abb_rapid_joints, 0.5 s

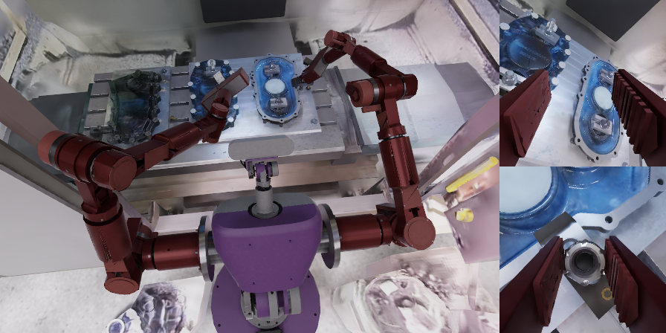R joints 63 96 -84 -43 22 -45 122, 774 -275 129, 40 36 -84, 78 -62 10, 26. L joints 75 -99 -118 -101 -77 22 -148, 578 67 333, 85 -9 -52, 21 -84 50, 41. Camera -166 48 1099, 45 -3 -89, -10 -99 -2
T_ROB_R: MoveAbsJ [63.5,95.8,-84.3,-43.5,22.0,-44.6,121.6], vmax, fine, tool0;
T_ROB_R: g_MoveTo 25.8;
T_ROB_L: MoveAbsJ [75.4,-98.9,-117.6,-100.8,-76.8,21.8,-148.4], vmax, fine, tool0;
T_ROB_L: g_MoveTo 41.4;

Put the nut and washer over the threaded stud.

T_ROB_R: MoveAbsJ [60.3,95.9,-84.5,-36.8,20.2,-51.5,125.0], vmax, fine, tool0;
T_ROB_R: g_MoveTo 0.0;
T_ROB_L: g_MoveTo 40.6;
